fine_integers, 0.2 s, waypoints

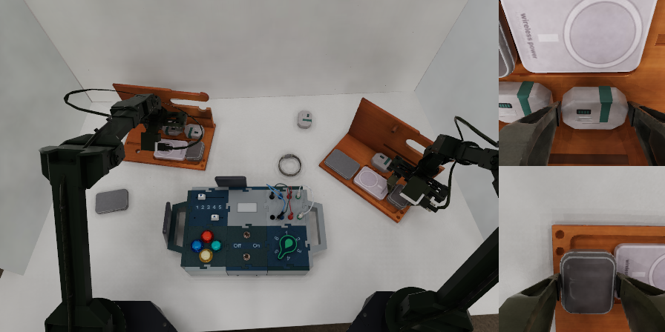R 312 -412 48, -11 11 -99, 68 73 1, 51. L 576 246 39, 29 -5 -96, 17 99 0, 61. Camera -3 -1 871, 46 0 -89, -3 -100 -2
31230,-41225,4788,-11029,-27916,-931,5076,57593,24631,3878,2375,28378,-368,6051

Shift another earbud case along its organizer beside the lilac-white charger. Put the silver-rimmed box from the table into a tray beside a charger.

30969,-41252,3771,-11127,-27739,-936,3878,57482,24854,3251,2240,28445,-363,4784
